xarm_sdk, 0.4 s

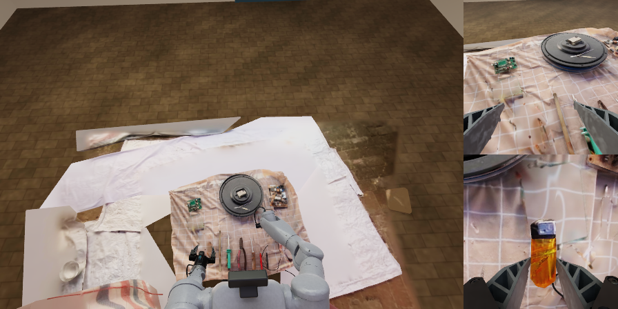R 373 -184 59, 10 -8 -99, 16 -98 9, 27. L 238 196 196, 78 -12 -62, -15 -99 0, 83. Camera 58 39 1578, 49 -1 -87, -4 -100 -1
right.set_servo_cartesian([373.0, -183.8, 59.1, 174.6, -4.9, 9.8])
right.set_gripper_position(280)
left.set_servo_cartesian([237.6, 195.6, 196.0, 179.9, -51.9, -8.5])
left.set_gripper_position(849)

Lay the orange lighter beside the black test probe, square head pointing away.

right.set_servo_cartesian([204.6, -215.3, 30.6, 180.1, 4.3, 2.4])
right.set_gripper_position(0)
left.set_gripper_position(850)
